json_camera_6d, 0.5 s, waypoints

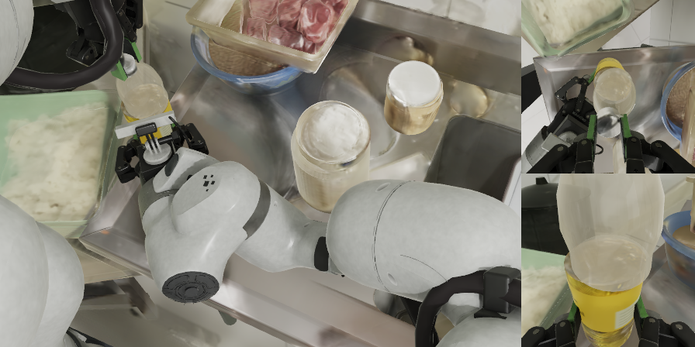R -170 -74 1009, -25 -62 74, 95 -32 6, 58. L -188 -154 866, 10 49 87, 48 -79 39, 30. Camera 891, -11 -50 -86
{"right": {"position": [-0.170, -0.074, 1.009], "rotation": [-0.201, -0.716, -0.669, 0.946, -0.319, 0.057], "gripper": 0.058}, "left": {"position": [-0.188, -0.154, 0.866], "rotation": [-0.873, -0.372, 0.314, 0.476, -0.790, 0.388], "gripper": 0.030}}

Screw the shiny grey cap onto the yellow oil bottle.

{"right": {"position": [-0.167, -0.073, 1.011], "rotation": [-0.201, -0.720, -0.664, 0.947, -0.317, 0.058], "gripper": 0.032}, "left": {"position": [-0.186, -0.149, 0.878], "rotation": [-0.547, -0.690, 0.475, 0.829, -0.523, 0.196], "gripper": 0.009}}
